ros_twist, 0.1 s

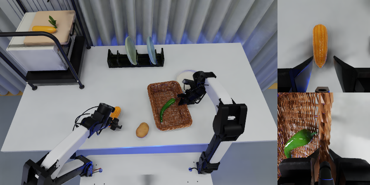R 323 -211 93, -8 48 -87, 13 -86 -49, 9. L 242 181 86, 45 -14 -88, -41 -91 -6, 44. Camera -102 19 947, 51 1 -86, -2 -100 -2

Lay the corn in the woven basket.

right_twist: {linear: {x: -0.002, y: 0.006, z: 0.001}, angular: {x: -0.01, y: 0.06, z: 0.00}}
right_gripper: {position: 0.000}
left_twist: {linear: {x: -0.006, y: 0.029, z: -0.013}, angular: {x: 0.02, y: -0.01, z: 0.03}}
left_gripper: {position: 0.045}
